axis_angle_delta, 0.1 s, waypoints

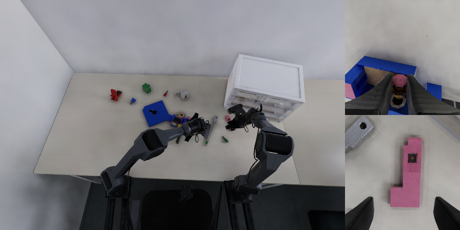R 339 -317 54, 23 11 -97, 41 -91 -1, 65. L 319 -58 34, 33 16 -93, -91 33 -27, 15. Camera -93 13 992, 46 2 -89, 3 -100 -1

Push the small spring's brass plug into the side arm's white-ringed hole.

right position: 0.1 -0.1 0.0; rotation: -0.44 -0.33 -0.83 0.1; gripper: 6.6
left position: 0.2 0.1 0.4; rotation: -0.73 0.19 0.65 0.6; gripper: 0.0
